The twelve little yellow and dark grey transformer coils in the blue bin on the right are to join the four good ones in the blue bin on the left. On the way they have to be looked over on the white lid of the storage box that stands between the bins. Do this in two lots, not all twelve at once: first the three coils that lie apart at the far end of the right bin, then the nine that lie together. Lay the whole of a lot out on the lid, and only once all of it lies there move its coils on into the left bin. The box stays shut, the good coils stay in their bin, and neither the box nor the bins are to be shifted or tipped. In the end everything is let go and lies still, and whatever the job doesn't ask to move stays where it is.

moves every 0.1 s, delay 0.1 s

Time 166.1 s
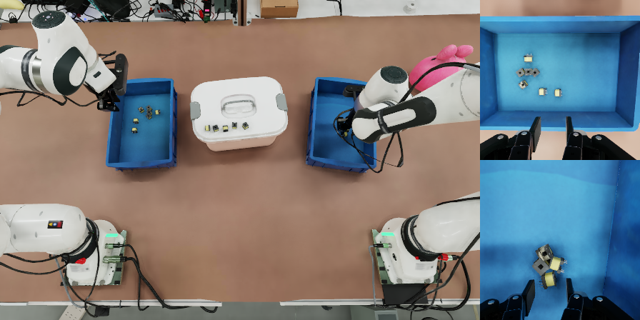C570 R601752367500600500600500495041e627596298 L395709373500600499506499400034e376590266

R500508498
R500510498
R500511498
R499510498
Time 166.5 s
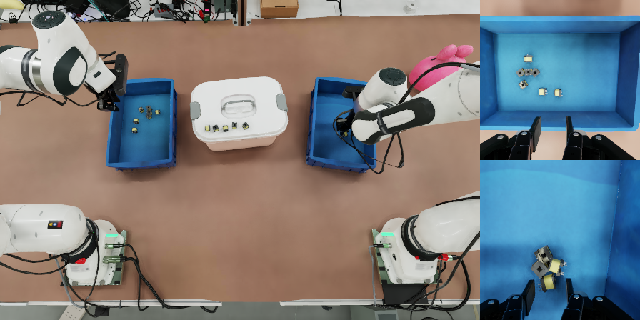C570 R601754367500600500600500495041e627597300 L395709373500600499506499400034e376590266

R498506498
R498503499
R498500499
R498499499
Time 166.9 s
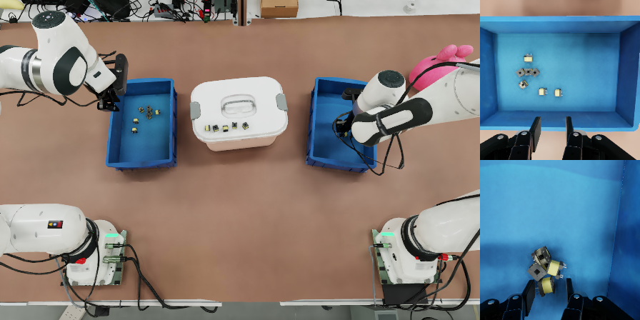C570 R601756367500600500600500495041e627598302 L395709373500600499506499400034e376590266

R498498499500500500460
R498498499500500500460
R498498498500500500461
R499499498500500500477
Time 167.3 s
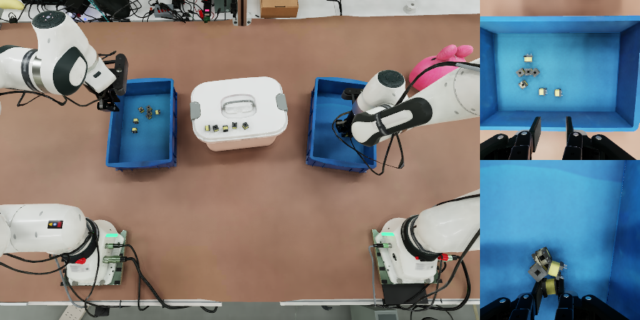C570 R601756367500600500600500495019e627598302 L395709373500600499506499400034e376590266

R499499498500500500485
R500499499500500500485
R501499499500501500485
hold
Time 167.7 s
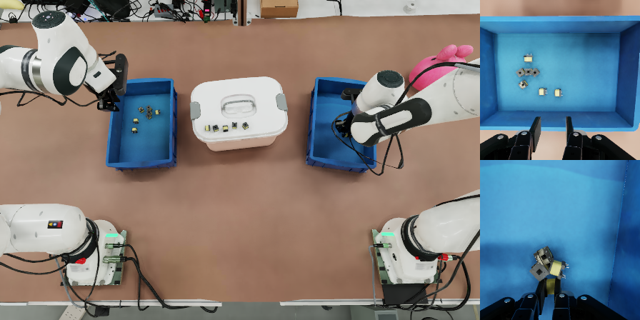C570 R601756367500600500600500495016e627598302 L395709373500600499506499400034e376590266

hold
hold
hold
hold
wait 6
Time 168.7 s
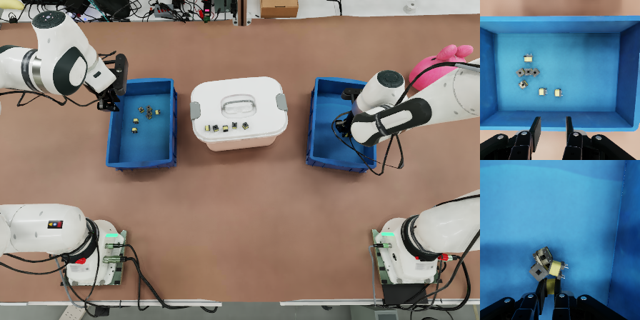C570 R601756367500600500600500494015e627598302 L395709373500600499506499400034e376590266

R499499498
R499499498
R499499498
R499499498
R499499498
R499499499
hold
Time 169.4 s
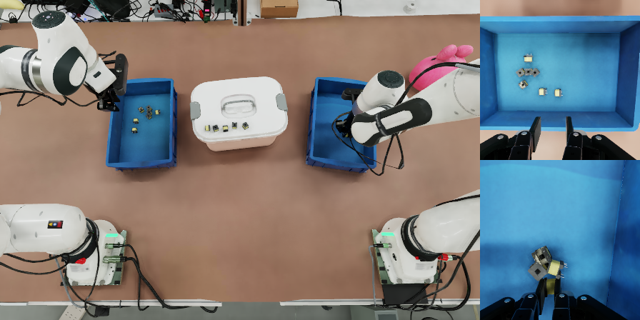C570 R601756366500600500600500494015e627598302 L395709373500600499506499400034e376590266

hold
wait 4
R498488500
R497477500
R492462499500492499490
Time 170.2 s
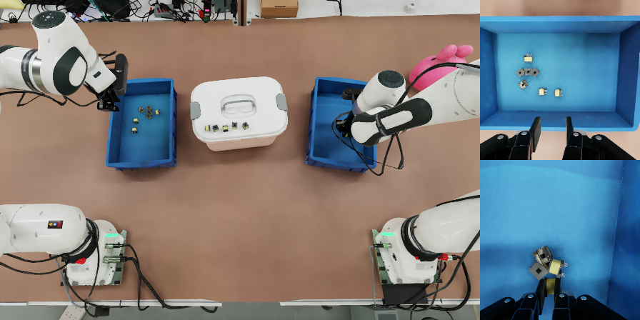C570 R600755367499600500600501493015e627597299 L394709373500600499506499400034e376590266

R487450498500485499490
R481445497500479499490
R475445497500475499490
R469449498500474500490
